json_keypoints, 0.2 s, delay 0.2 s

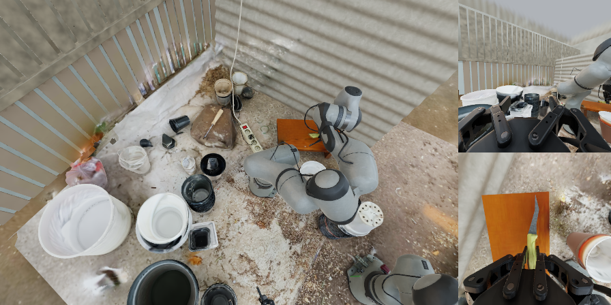R -387 -296 205, 0 0 -100, 74 67 0, 22. L 435 -70 426, -32 -94 10, -95 32 1, 88. Camera 416 -161 1224, -31 -34 -89, -74 67 0
{"right": {"points": [-386.4, -296.3, 324.7, -402.3, -310.5, 204.7, -371.0, -282.0, 204.7]}, "left": {"points": [473.2, 42.9, 413.8, 383.5, -52.7, 426.1, 485.9, -87.6, 425.5]}}

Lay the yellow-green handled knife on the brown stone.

{"right": {"points": [-360.1, -385.4, 327.2, -365.7, -394.0, 207.2, -353.5, -378.1, 207.2]}, "left": {"points": [473.3, 42.8, 413.9, 383.5, -52.7, 426.2, 485.9, -87.7, 425.6]}}
